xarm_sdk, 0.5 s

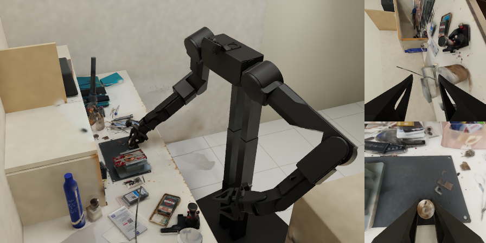R 414 -398 27, 70 -14 -70, -19 -98 0, 27. L 392 333 215, 60 -72 -34, -21 26 -94, 54. Base. Camera 1023 1108 1261, -43 -70 -56, -85 52 0
right.set_servo_cartesian([413.8, -397.9, 27.1, 179.9, -45.8, -11.2])
right.set_gripper_position(229)
left.set_servo_cartesian([392.1, 332.9, 214.6, -109.7, 0.0, -140.3])
left.set_gripper_position(457)
base.move(0.0, 0.0, 0.0)

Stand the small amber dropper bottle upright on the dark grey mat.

right.set_servo_cartesian([416.0, -398.1, 24.9, 179.6, -45.8, -10.6])
right.set_gripper_position(428)
left.set_servo_cartesian([392.0, 332.9, 214.6, -109.7, 0.0, -140.4])
